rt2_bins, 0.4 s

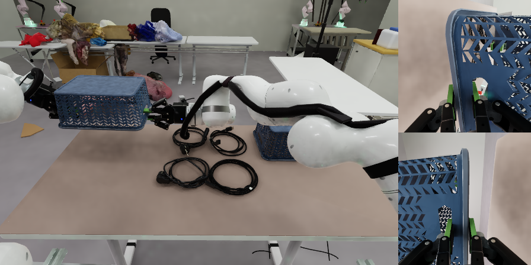R 632 250 155, -2 100 -1, 0 -1 -100, 26. L 629 530 153, 2 -87 -49, 1 -49 87, 25. Camera -123 18 571, 84 2 -55, 3 -100 1

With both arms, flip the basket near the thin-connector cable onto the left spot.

0 127 128 129 128 129 128 243 129 128 128 127 128 129 254
